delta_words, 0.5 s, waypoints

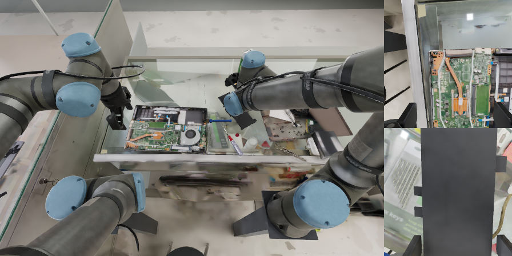R 211 710 557, 1 100 5, 88 -3 48, 85. L -258 547 400, 1 100 5, 8 -5 100, 88. Camera 850, -2 84 55, 100 2 0

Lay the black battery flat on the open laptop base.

R right 0 close 2 L left 88 up 38 away 21 tipaway 0 close 1
